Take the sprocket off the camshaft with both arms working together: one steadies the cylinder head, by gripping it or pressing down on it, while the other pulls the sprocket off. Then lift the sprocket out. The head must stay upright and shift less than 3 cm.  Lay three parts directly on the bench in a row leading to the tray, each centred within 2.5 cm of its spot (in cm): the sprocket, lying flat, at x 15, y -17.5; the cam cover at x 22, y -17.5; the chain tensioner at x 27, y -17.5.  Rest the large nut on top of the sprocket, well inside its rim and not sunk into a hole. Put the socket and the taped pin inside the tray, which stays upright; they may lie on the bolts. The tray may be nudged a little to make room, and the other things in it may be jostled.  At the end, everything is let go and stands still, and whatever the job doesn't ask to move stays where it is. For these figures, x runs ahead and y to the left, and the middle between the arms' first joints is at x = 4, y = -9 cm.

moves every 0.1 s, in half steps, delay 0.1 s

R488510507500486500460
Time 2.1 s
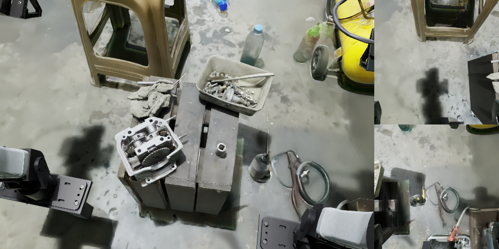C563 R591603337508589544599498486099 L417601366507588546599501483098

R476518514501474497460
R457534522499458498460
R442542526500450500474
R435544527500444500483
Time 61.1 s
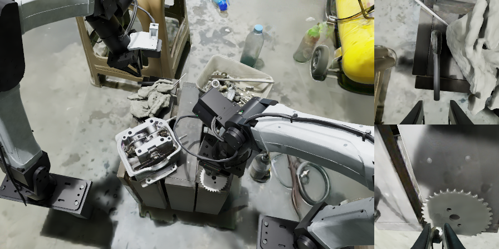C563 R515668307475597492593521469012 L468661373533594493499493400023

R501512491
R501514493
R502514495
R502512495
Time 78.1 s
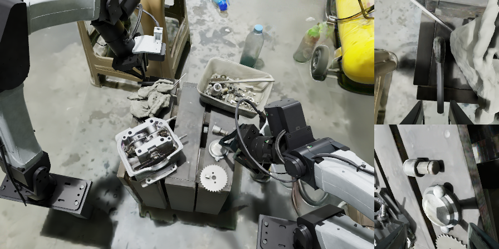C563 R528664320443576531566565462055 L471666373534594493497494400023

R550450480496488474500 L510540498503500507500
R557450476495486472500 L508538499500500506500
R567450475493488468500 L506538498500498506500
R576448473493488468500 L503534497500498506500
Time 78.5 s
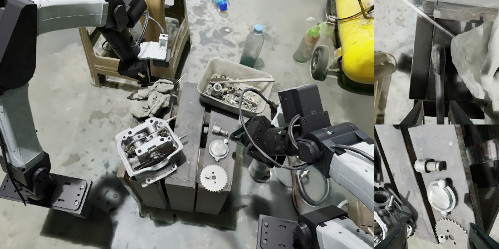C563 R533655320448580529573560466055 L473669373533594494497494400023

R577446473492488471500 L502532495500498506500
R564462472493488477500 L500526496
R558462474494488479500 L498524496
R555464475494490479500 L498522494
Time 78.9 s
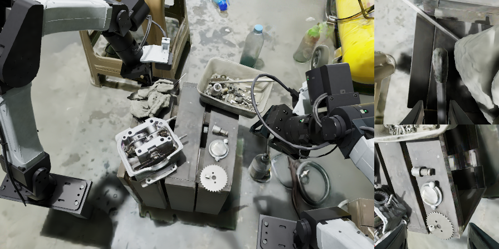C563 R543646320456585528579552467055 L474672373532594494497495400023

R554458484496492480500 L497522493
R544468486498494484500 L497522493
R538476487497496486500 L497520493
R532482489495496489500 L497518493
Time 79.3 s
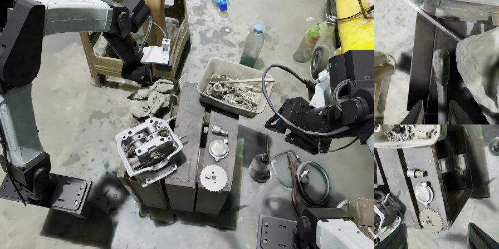C563 R549639320461588528582547468055 L474673373532594494497495400023

R530480494497498488500 L497516493
R526482496498498490500 L495516493498500505500
R522484495499500492500 L495514493
R522486495499500492500 L495514493
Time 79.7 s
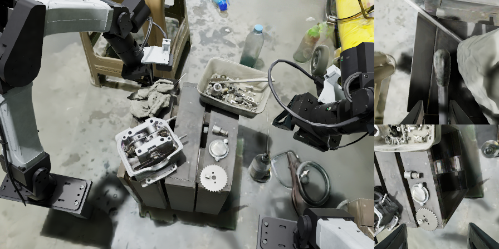C563 R553636321463589528584545468055 L474673373533594495498495400023

R520486496499500492500 L495514493
R521484498499500492500 L495514493
R520488496499500492500 L495514493
R515492494500500494500 L495514493
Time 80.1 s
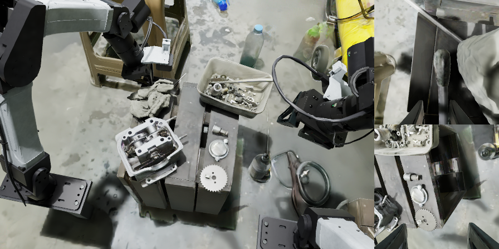C563 R554634322465589528584544468055 L474673373533594495498495400023

R511496491500500494500 L495514493
R510496492 L495514493
R510496492 L495514493
R510496492 L495514493498500505476
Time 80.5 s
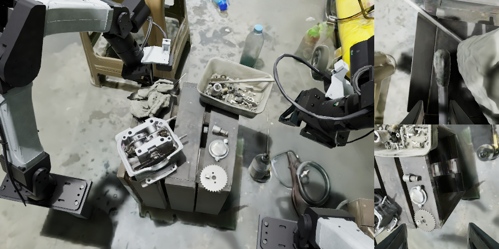C563 R555634322465589528584543468055 L474673373533594495498495400023

R508496494 L495514493498500505476
R505494496 L495514489498500505492
R504496498 L495514489498500505494
L494514492498500505494
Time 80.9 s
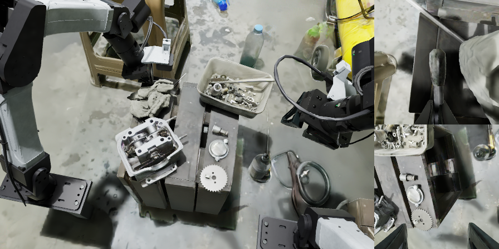C563 R556634321467590528585541468055 L475673374532595495498496400007

L494514492498502505494
L495514489
L496514491
L494514492
L494514490
L496514491
L496514491
L494514492
L496514491
L493506488494502507494
L491500484492502507494
L490480487490502508494
L488462487490502508494
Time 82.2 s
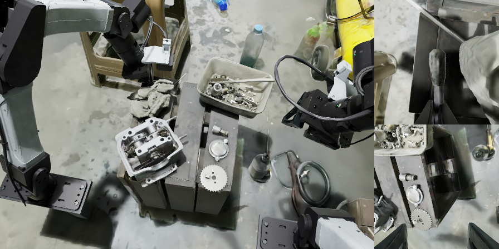C563 R556634321467590528585541468055 L474673373531595495498495400007

L493434494493502505494
L502410504501504502494
L524394505507506497494
L542384502515510494494
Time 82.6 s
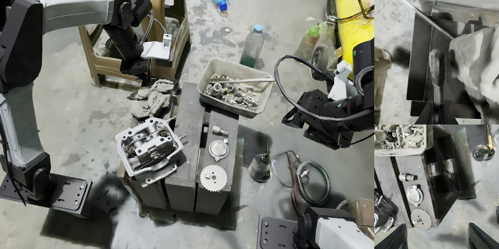C563 R556634321467590528585541468055 L474667373528596491498491400007

L563396491517512493494
L576410484519514492494
L579434483517512495494
L579452483517512495494
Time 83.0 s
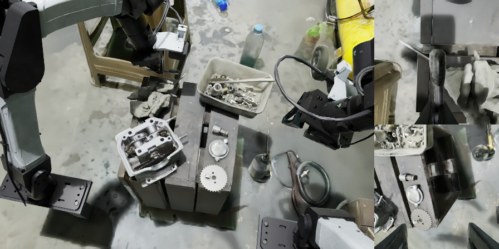C563 R556634321467590528585541468055 L485657371529596494489497401007

L581462486517510495494
L585470491517510493494
L588476494517508493494
L592482497517508493494
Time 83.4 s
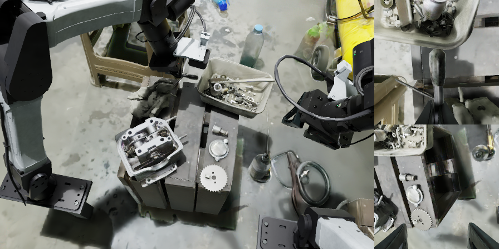C563 R556634321467590528585541468055 L499654365529596497479504402007

L592482497517508493494
L594478498516510491494
L589476500516508491494
L582476501516508491494
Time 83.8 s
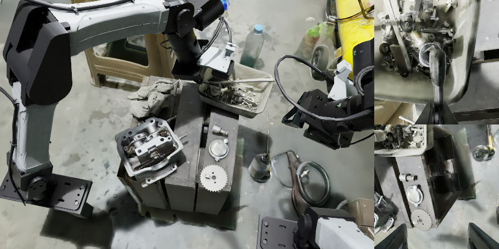C563 R556634321467590528585541468055 L513655362529596500472509404007

L572478501514506492494
L565480501512504493494
L558484504510502494494
L552486505508502494494
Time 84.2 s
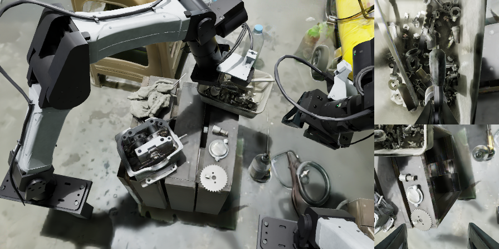C563 R556634321467590528585541468055 L523655360531595503468514406007

L545490503507500495494
L538490504507500495494
L528486504505500496494
L526486505504498494494
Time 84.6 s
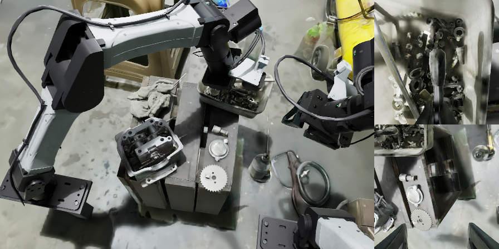C563 R556634321467590528585541468055 L529657359531595504466515407007

L525486507504498494494
L523486508504498494494
L525486507506498493494
L526486506506498493494
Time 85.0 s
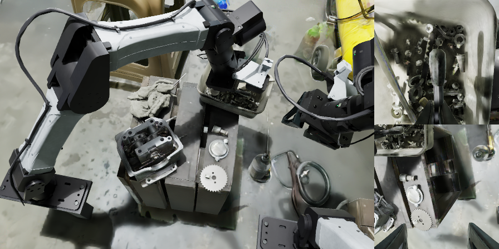C563 R556634321467590528585541468055 L530659358530595504466515407007

L525484507506498493494
L527486508505498491494
L525486509503498492494
L524482512505498491494
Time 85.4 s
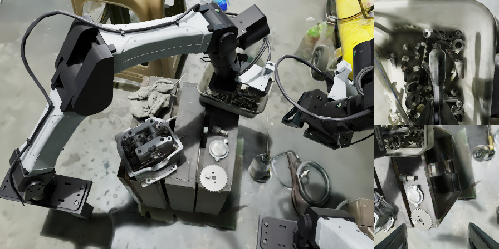C563 R556634321467590528585541468055 L532659357530595504466515407007

L520482511505498491494
L515482509504500494494
L515482511504500494494
L515482511504500494494
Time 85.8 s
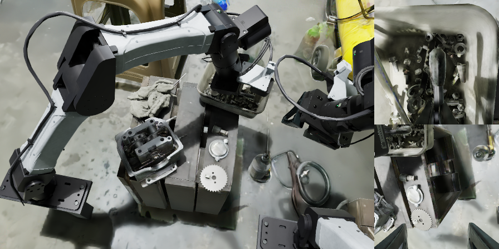C563 R556634321467590528585541468055 L533660358530595505467515407007

L513480510504500494494
L509482507504500494494
L506486504
L504490505
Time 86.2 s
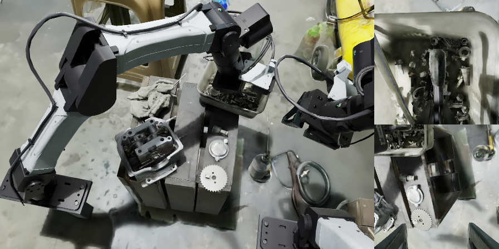C563 R556634321467590528585541468055 L534659358532595505467516407007

L504490505
L503490503
L503490503
L503490503
L501492502
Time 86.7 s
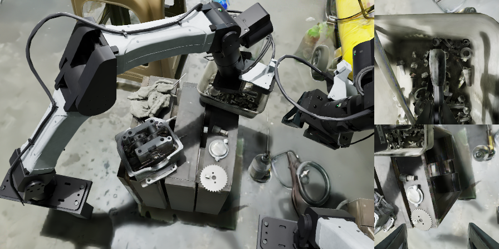C563 R556634321467590528585541468055 L534659359532594506467517407007

L501492502
L500494500
L500494500
L500494500
L500494500
L498494501
L500494500
L500494500
L499494498
L500494500
L500494500
L500496500
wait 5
L500510500
L503520501
L503530501
L503540501
L500540500
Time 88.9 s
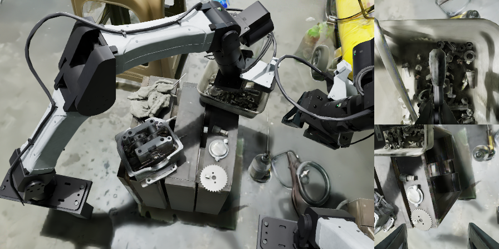C563 R556634321467590528585541468055 L535658359534594507467519407007

L497544497
L497542499
L497544497
L497542497
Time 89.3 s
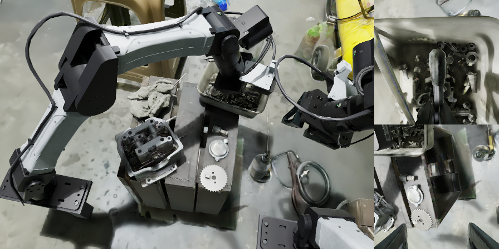C563 R556634321467590528585541468055 L535661359535594507467519407007

L497544497
L494544496
L494544496498500505494
L494544496
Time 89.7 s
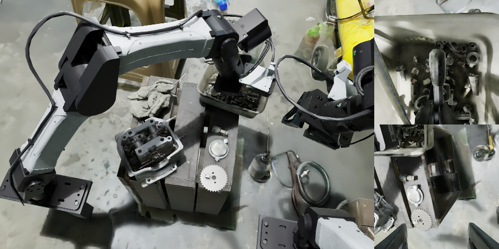C563 R556634321467590528585541468055 L536662359535593507467520407007

L494540496
L493538494496500506494
L494532496
L494530496
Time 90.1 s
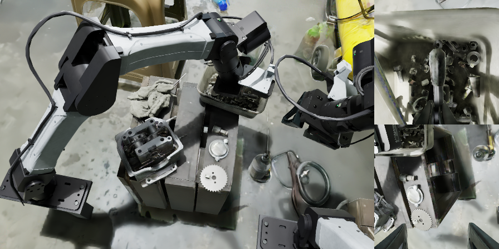C563 R556634321467590528585541468055 L535664359535594508467520407007

L494530496497500503514
L496530495497500503511
L496530495498500505508
L496524495
L497520497
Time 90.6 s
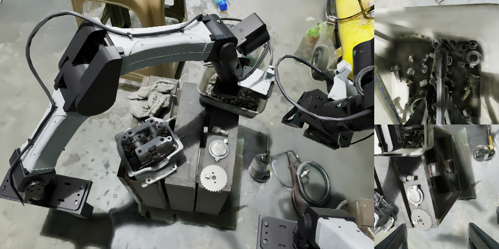C563 R556634321467590528585541468055 L535665359535594508467519407017

L497520497
L497520497
L497518497
L497516497
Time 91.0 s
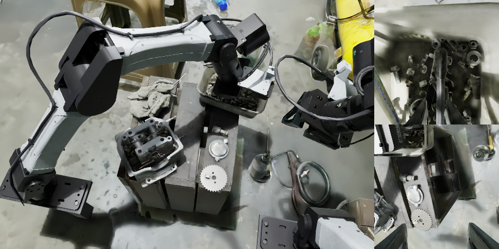C563 R556634321467590528585541468055 L535665359534594507467519407017

L497510497
L499504498
hold
hold
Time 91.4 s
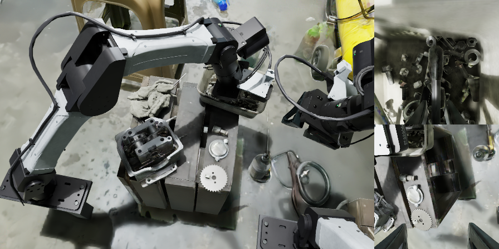C563 R556634321467590528585541468055 L535667359533594507467518407017

hold
L492486497497500503500
L484476492494500507500
L487444495497498503500
L496414500499498498500
L479396502500492494500
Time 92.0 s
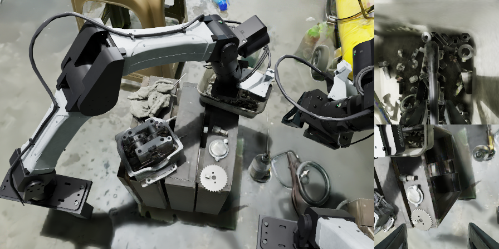C563 R556634321467590528585541468055 L534664358530595505467516407017

L460384503500486494500
L431396496496482495500
L414402496496478495500
L403414501496474495500
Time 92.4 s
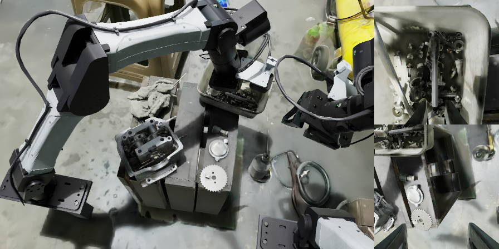C563 R556634321467590528585541468055 L528653357530595506471515405017

L406426504496472495500
L409434500496472495500
L409436499496474495500
L408436497496474495500
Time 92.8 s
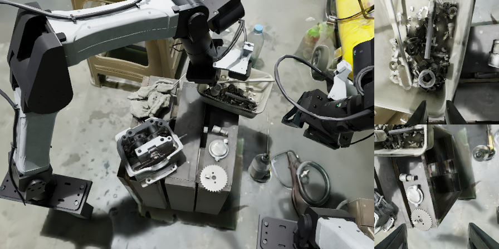C563 R556634321467590528585541468055 L515647357529595507482513402017

L407434499496474495500
L409436499496474495500
L410440496496474495500
L415444492494476496500
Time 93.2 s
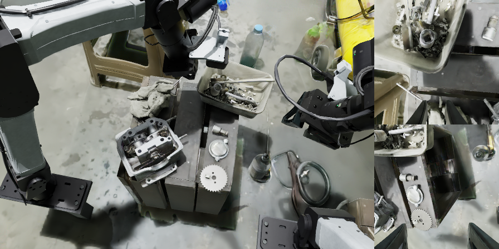C563 R556634321467590528585541468055 L502640357528596509494511401017

L420448490494478496500
L429452490496480495500
L435456488496482495500
L441460487496484495500
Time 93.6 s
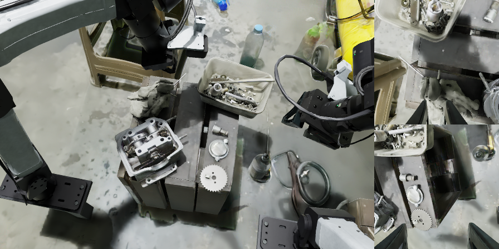C563 R556634321467590528585541468055 L490635357527596511506509401017

L448462489496486495500
L452464489496488495500
L456466488496488495500
L467472488496492495500
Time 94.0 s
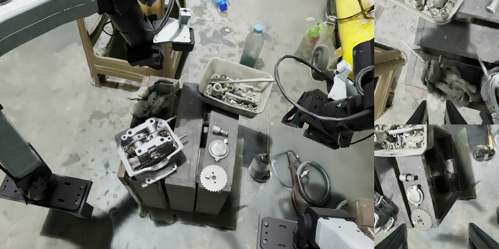C563 R556634321467590528585541468055 L485632358526596511511508401017

L469472487498492494500
L471474488497492493500
L473474487497494493500
L476472488497494493500
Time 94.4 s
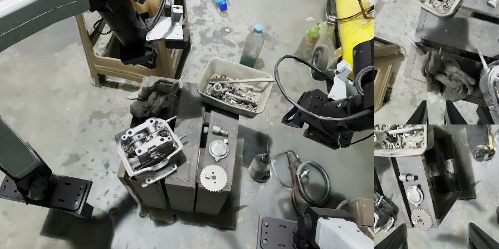C563 R556634321467590528585541468055 L481631357525596511515507401017

L476472488498494494500
L480474489500494494500
L478472489500494494500
L476472488500494494500
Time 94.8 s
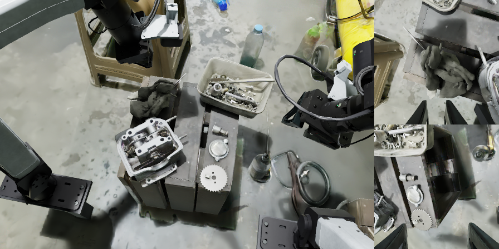C563 R556634321467590528585541468055 L479630357525596511517507402017

L478474489500494494500
L483478490500496494500
L487480488500496494500
L489480489500498494500
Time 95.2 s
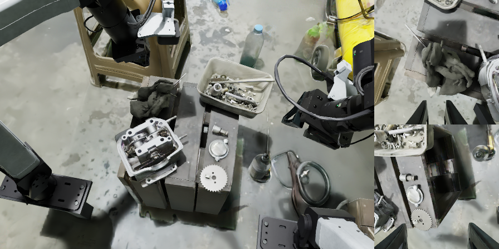C563 R556634321467590528585541468055 L478629357525596511518507402017

L489480489500498494500
L490478491500498494500
L490482491500498494500
L495488493
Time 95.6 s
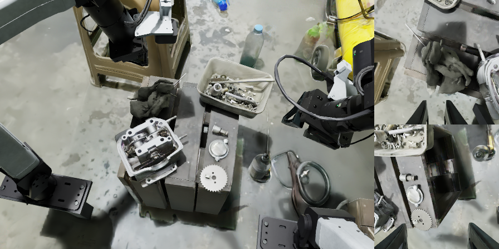C563 R556634321467590528585541468055 L477627357527596511519506402017

L498498496
hold
hold
hold
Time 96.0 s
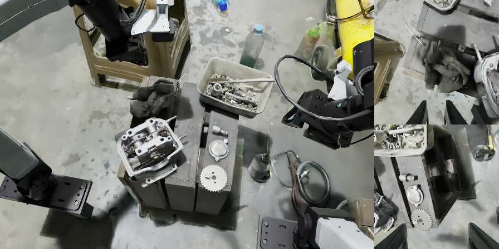C563 R556634321467590528585541468055 L476626356528595511519506402017

hold
hold
hold
hold
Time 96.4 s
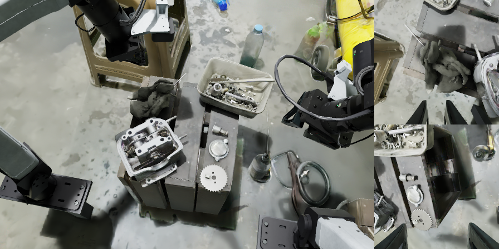C563 R556634321467590528585541468055 L476626356528595511519506402017

hold
hold
hold
hold
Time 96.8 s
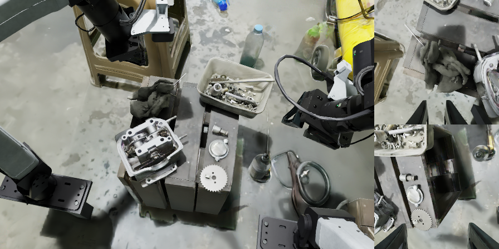C563 R556634321467590528585541468055 L476626356528595511519506402017

hold
hold
hold
hold
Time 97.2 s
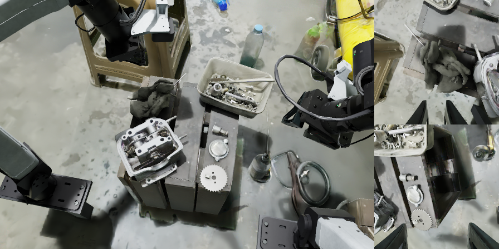C563 R556634321467590528585541468055 L476626356528595511519506402017

done
